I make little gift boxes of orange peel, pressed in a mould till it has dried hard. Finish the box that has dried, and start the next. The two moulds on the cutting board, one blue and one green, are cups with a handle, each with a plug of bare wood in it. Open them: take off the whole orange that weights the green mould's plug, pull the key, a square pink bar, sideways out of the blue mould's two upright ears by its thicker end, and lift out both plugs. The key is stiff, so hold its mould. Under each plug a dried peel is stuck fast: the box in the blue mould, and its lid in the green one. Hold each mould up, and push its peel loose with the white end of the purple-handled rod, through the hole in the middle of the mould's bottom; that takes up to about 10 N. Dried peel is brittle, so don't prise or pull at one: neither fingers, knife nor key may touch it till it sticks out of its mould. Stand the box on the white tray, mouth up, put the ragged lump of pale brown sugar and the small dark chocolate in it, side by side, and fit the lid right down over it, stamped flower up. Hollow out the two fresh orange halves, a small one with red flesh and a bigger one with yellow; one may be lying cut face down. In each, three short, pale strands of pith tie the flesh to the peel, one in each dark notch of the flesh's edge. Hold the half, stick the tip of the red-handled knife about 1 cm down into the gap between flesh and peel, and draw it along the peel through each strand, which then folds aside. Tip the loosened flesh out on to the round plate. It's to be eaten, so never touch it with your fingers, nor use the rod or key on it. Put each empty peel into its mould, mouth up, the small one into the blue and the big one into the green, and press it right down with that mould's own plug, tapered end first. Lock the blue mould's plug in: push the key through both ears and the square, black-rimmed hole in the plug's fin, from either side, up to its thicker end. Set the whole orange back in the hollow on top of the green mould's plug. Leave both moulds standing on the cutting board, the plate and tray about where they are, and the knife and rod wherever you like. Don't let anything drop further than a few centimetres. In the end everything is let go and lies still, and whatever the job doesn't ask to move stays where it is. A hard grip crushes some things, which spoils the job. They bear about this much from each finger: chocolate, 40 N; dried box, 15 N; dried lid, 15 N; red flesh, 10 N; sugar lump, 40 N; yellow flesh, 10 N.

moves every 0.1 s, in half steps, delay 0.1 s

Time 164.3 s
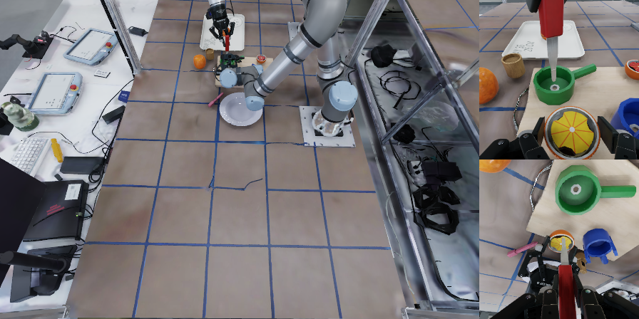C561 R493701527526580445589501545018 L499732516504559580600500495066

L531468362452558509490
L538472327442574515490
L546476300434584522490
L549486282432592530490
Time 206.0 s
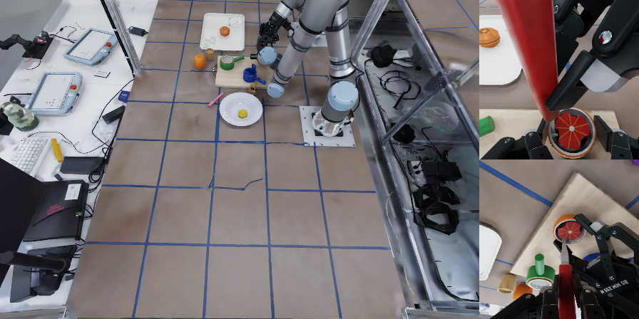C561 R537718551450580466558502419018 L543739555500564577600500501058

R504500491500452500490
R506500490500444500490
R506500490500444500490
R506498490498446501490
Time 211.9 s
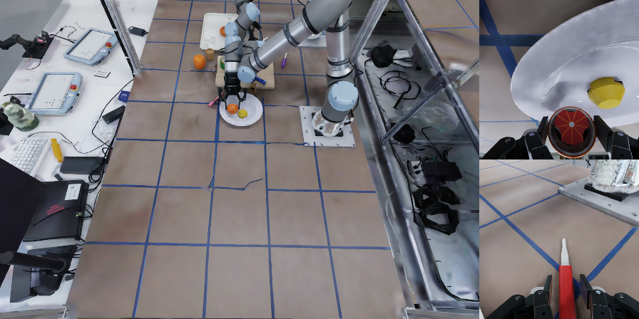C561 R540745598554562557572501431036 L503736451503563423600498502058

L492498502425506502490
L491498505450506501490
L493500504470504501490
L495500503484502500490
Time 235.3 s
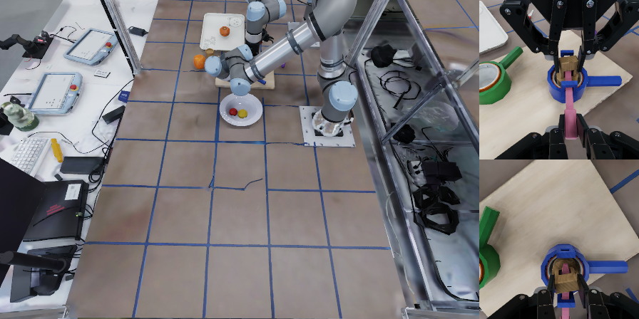C561 R525728518500600500581500442029 L513731502540573556581500442015

L520498526
L521498527
L520498526497500502490
L520498526
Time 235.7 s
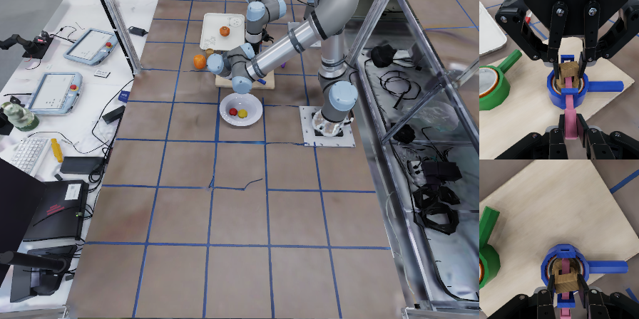C561 R525728518500600500581500442029 L515731504539574555581500442015

L518498522
L517498520
L515500517
L514500515
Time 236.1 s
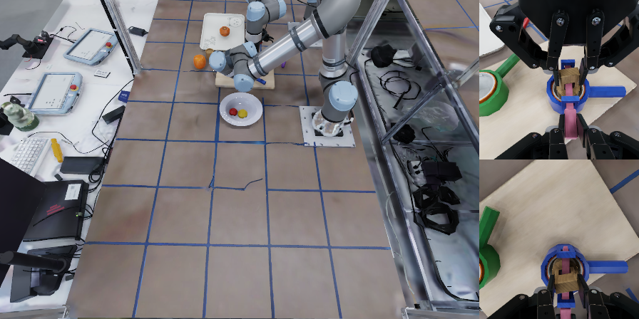C561 R525728518500600500581500442029 L517731506539574554581500442015

L510500513
L508500509
L507500508
L505500504
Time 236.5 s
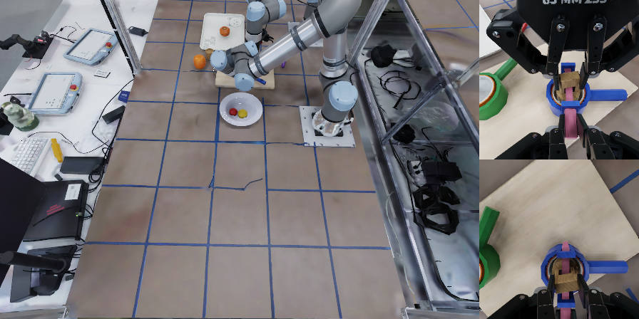C561 R525728518500600500581500442029 L518731508539574554581500442015

L505500504
L500500500
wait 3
R500502500500500500515 L500500500500500500515
R501502502500500500515 L500500500500500500515
R501502502500500500515 L500500500500500500515
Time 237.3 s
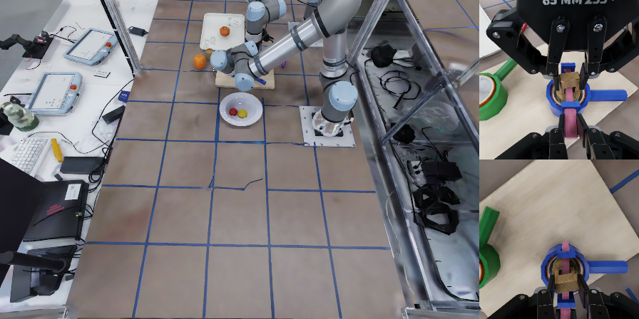C561 R525728518500600500581500442029 L518731508539574554581500442015

R501502502500500500515 L500500500500500500515
R500486500500500500510 L498488497500500500511
R500468500 L495474491
R488454507500500500522 L489454485
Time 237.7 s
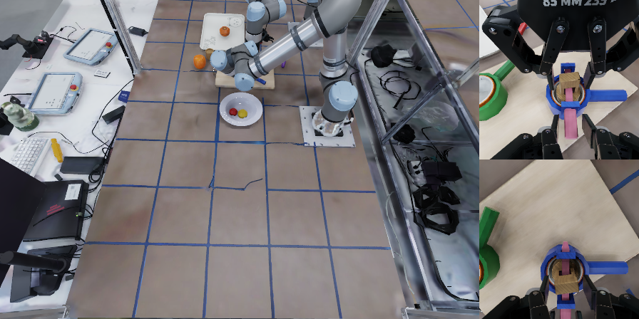C561 R525728518500600501581500442044 L518731507539574554581500442030

R478440513500500500522 L483438480
R459450529500498500522 L483438480
R442464540500498500522 L484444481
R413482562500496500509 L490460487
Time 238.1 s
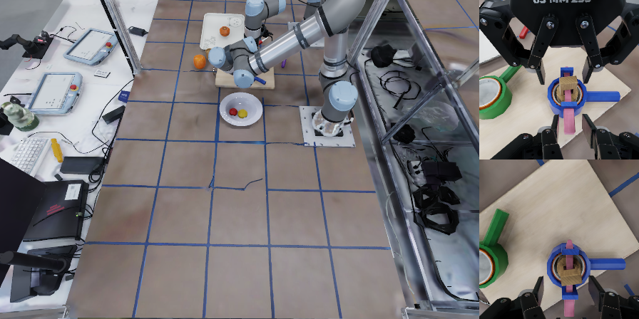C561 R522722520500600501582500442066 L516724505539574554581500442030

R387496580498494501500 L493474492
R359506600498492501500 L497484495
R341516616500492500500 L498490497
R327518624498492501500 L499494498
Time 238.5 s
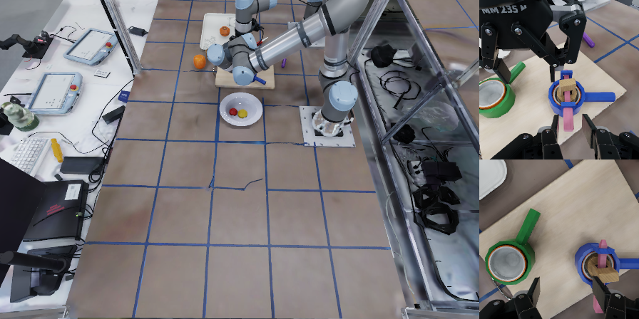C561 R508722530500600500583500444066 L515721504539574554581500442030

R321520630500492500500 L497496499
R323520629498492501500
R327520628500492500500
R345518615500492500500
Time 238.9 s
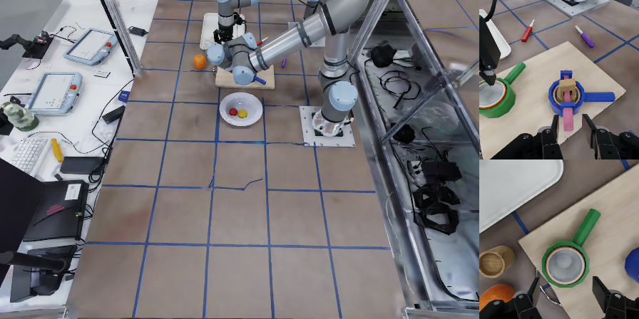C561 R486724545500600500585500447066 L515721504539574554581500442030

R363516603500494500500
R392512581
R418508562500496500500
R447506540
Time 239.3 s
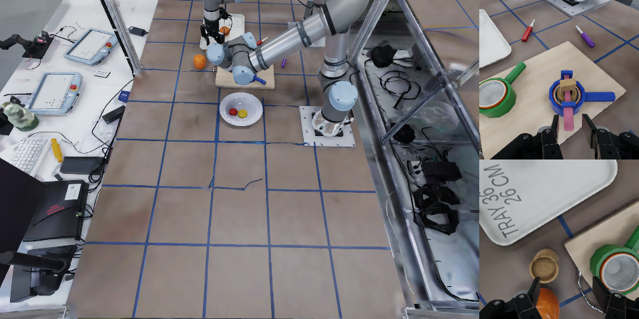C561 R471726557500600500586500449066 L515721504539574554581500442030

R467502524
R484502512
R491500505
R497500502
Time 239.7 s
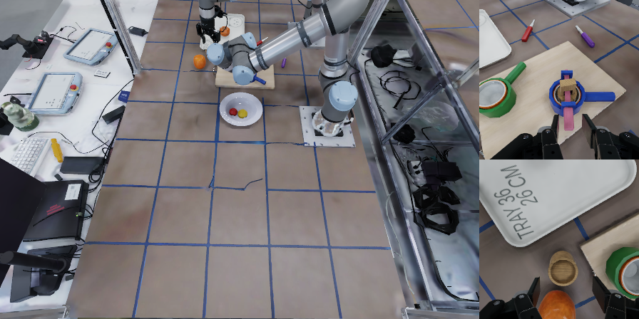C561 R467726560500600500587500450066 L515721504539574554581500442030

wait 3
R497516499
R497534499
R497560499
R497580499
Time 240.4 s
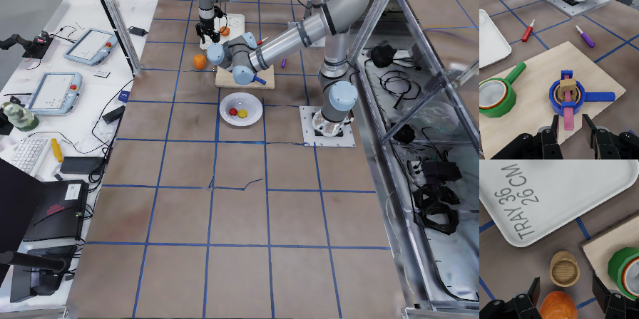C561 R467729560500600500587500450066 L515721504539574554581500442030

R500580500
R500574500
R500552500
R500534500
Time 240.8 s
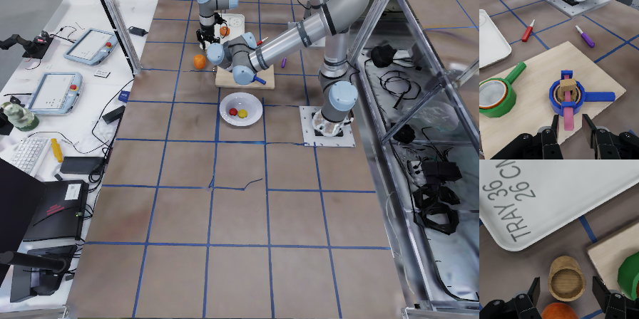C561 R466738560500600500587500450066 L515721504539574554581500442030

R500518500498500501460
R500510500498500501460
R502504499498500501460
R502500499
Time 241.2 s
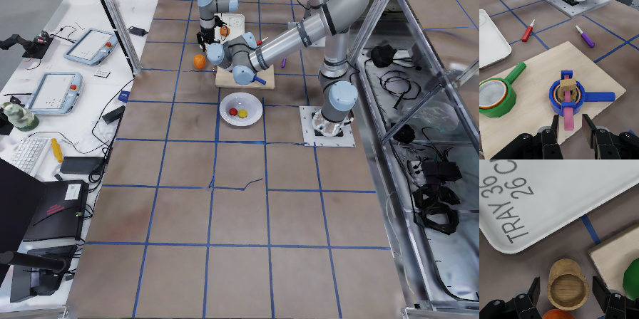C561 R466740560500600500587500450052 L515721504539574554581500442030

R502500499500500500460
R502498499500500500460
R502498499500500500460
R502498499500500500460
